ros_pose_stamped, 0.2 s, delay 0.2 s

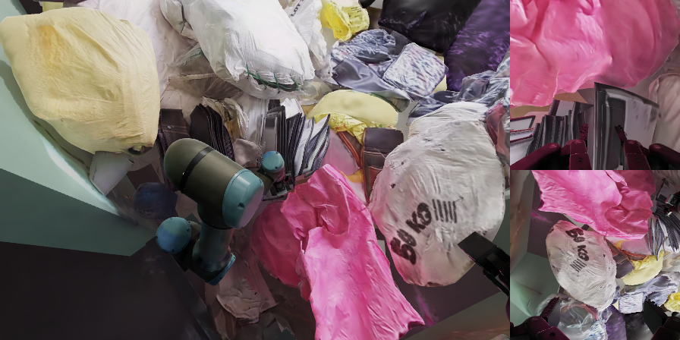R 374 -203 837, 48 0 -88, 1 100 1, 88. L 438 224 57, 13 -6 -99, -90 40 -14, 30. Camera 123 22 1247, 22 25 -94, 75 -66 0
right_pose: {position: {x: 0.3737, y: -0.2033, z: 0.8368}, orientation: {x: 0.005, y: 0.969, z: 0.002, w: 0.248}}
right_gripper: {position: 0.0875}
left_pose: {position: {x: 0.4385, y: 0.2242, z: 0.0572}, orientation: {x: -0.543, y: 0.836, z: -0.059, w: 0.039}}
left_gripper: {position: 0.0297}

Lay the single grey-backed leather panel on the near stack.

left_pose: {position: {x: 0.4384, y: 0.2226, z: 0.0308}, orientation: {x: -0.544, y: 0.837, z: -0.054, w: 0.036}}
left_gripper: {position: 0.0295}
